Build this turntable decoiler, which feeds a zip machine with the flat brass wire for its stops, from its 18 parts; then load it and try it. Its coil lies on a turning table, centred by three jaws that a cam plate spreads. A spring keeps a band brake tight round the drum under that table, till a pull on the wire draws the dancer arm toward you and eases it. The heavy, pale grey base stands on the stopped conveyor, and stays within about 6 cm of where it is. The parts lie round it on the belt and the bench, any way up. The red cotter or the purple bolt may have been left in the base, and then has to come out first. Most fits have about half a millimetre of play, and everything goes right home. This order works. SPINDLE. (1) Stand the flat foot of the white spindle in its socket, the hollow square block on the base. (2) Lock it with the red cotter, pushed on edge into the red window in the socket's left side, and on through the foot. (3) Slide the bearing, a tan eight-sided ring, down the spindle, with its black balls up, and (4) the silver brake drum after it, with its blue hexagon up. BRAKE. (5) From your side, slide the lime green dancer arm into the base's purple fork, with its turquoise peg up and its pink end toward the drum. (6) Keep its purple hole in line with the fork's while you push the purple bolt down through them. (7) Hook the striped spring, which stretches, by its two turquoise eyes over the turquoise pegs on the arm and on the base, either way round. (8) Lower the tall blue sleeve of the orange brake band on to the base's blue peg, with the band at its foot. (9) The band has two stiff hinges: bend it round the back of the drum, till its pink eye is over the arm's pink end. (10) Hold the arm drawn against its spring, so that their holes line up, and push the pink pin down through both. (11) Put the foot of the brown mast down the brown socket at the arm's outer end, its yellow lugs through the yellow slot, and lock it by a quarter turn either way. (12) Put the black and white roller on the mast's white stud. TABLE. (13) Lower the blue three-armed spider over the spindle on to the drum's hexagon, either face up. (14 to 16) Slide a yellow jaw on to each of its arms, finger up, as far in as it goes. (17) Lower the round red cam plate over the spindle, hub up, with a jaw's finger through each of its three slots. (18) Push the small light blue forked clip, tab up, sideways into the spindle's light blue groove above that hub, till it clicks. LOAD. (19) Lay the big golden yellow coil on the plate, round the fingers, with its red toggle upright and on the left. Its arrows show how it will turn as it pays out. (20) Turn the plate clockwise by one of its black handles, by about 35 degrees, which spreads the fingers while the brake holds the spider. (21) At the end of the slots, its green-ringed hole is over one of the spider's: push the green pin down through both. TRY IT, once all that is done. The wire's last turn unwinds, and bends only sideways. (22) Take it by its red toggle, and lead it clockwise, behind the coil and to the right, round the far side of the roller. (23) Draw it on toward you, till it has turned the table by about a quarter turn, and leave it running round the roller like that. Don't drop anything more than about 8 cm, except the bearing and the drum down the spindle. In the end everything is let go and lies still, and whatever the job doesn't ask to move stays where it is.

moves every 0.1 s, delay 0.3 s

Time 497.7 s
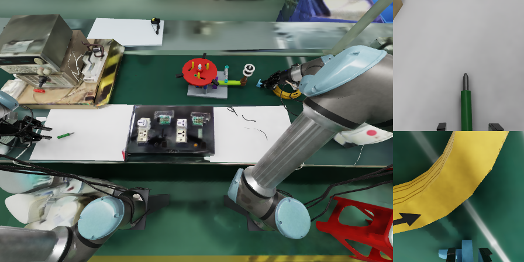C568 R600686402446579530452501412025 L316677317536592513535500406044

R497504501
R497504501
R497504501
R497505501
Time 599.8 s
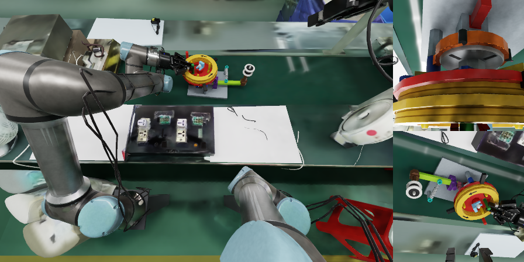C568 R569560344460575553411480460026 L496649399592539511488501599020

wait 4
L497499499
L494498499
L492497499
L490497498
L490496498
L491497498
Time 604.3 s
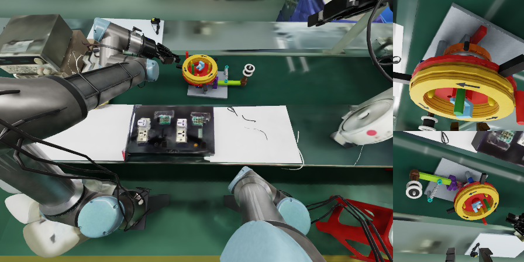C568 R569560344460575553411480460026 L479634396579557521465514593020

hold
hold
L502502502500500501500
L504506506497496504500
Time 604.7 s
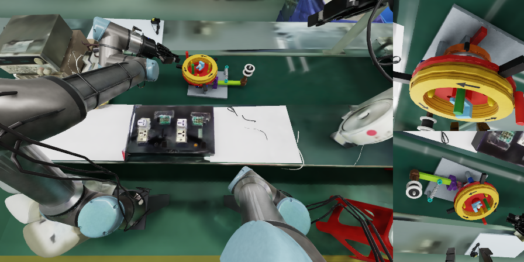C568 R569560344460575553411480460026 L479634396579558521464515592020

L508512513493490509500
L511517520490483514500
L513520526487475518500
L514520531486469521500
L513515534488463522500
L512509535490460523500
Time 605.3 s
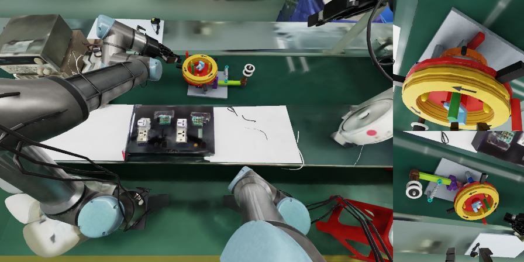C568 R569560344460575553411480460026 L481637399573564523457517589020

L510501533494458521500
L508493530498459519500
L506487526501462516500
L504484521503467513500
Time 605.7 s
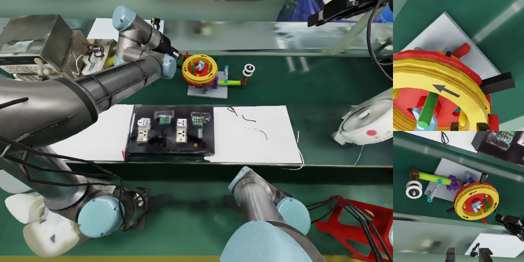C568 R569560344460575553411480460026 L484642406552579533431516570020

L503484516504475509500
L502488510503484506500
L501491506502491503500
L500495503501495501500
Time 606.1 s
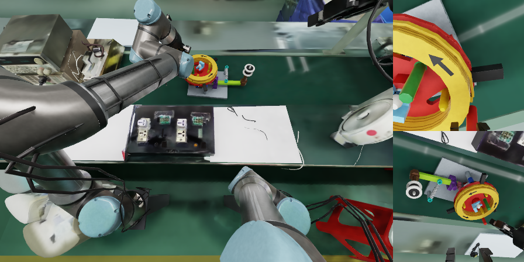C568 R569560344460575553411480460026 L485640413527585545411505545020

L500496502
L500498501
L500498501
hold
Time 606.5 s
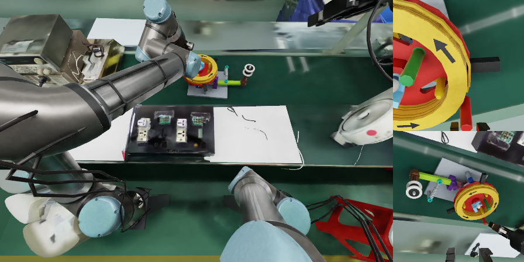C568 R569560344460575553411480460026 L486638414519585549406501535020

hold
hold
hold
hold
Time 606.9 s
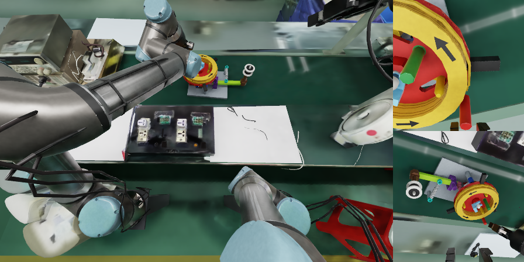C568 R569560344460575553411480460026 L486638415518585549406501534020

hold
L501505502500500500506
L502508504500500500506
L503512507500500500506
L503515508500500500506
L503516508
L502515508
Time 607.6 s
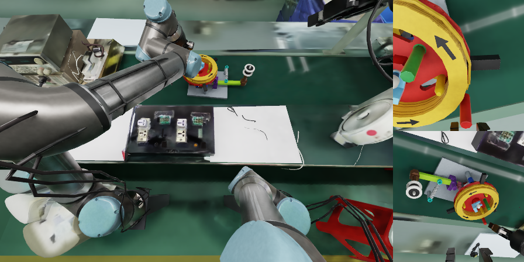C568 R569560344460575553411480460026 L486638415519585549406501534022

L502514507
L502513506
L502512506
L502511505
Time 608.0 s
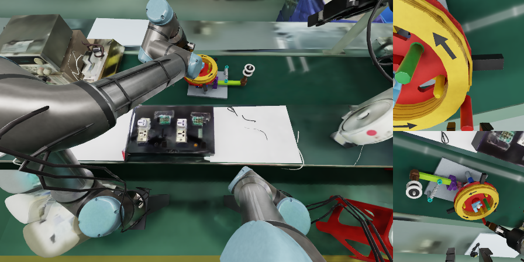C568 R569560344460575553411480460026 L487641417519585550406501534026

L502510505
L501509504
L501509504
L501508504
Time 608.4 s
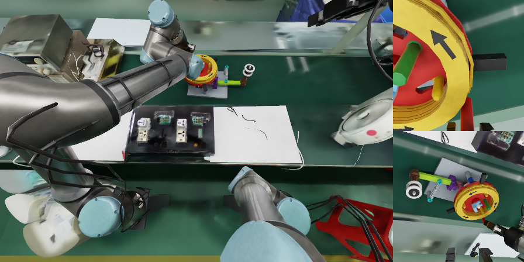C568 R569560344460575553411480460026 L487643418519585550406501534026

L501508503
L501507503
L501507503
L501507503
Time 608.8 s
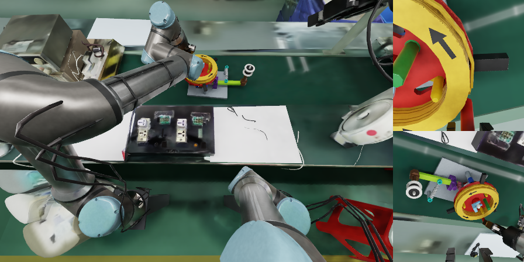C568 R569560344460575553411480460026 L488645419519585550406501534026

L500507503
L500506503
L500506502
L501506502
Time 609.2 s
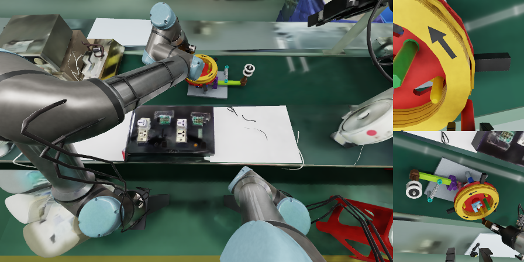C568 R569560344460575553411480460026 L488646420519585550406501534026

L501506502
L501506502
L501506503
L501506502
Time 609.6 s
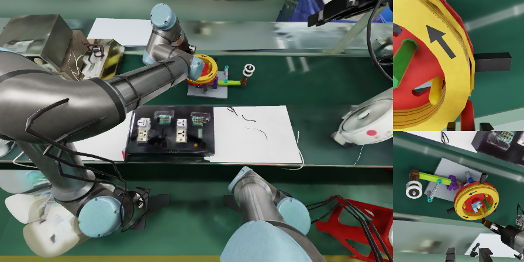C568 R569560344460575553411480460026 L488646420519585550406501534026

L500505502500500501473
L500504501500500501473
L500504501500500501473
L500503501
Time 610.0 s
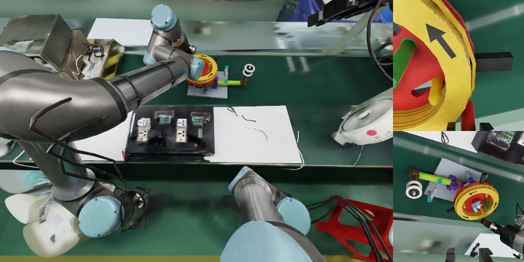C568 R569560344460575553411480460026 L488647421519585550406501534026

L500503500500500500481
L500503500499500500485
L500503500499500500485
L500503500499500500485
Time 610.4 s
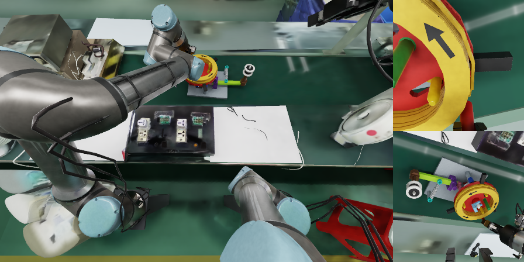C568 R569560344460575553411480460026 L488647421518585550406500534015

L500502499
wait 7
L500501505
L501501511
L502501517
L502501521
L502501523
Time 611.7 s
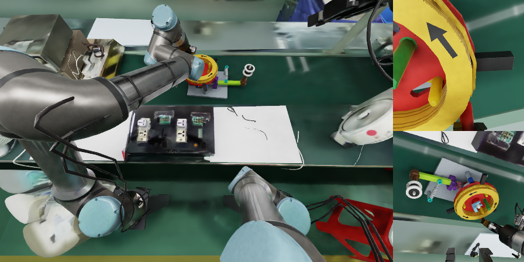C568 R569560344460575553411480460026 L488648421518585549406500534015

L502501518
L503501518
L504501518
L505501520
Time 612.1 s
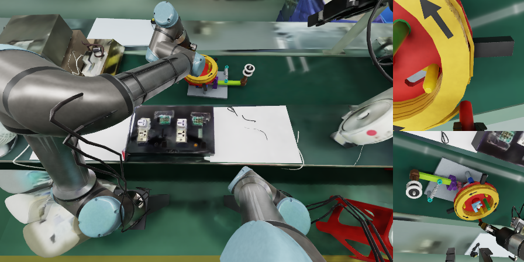C568 R569560344460575553411480460026 L489648426518585549406500534015

L506500521
L507500522
L507500523
L507500523
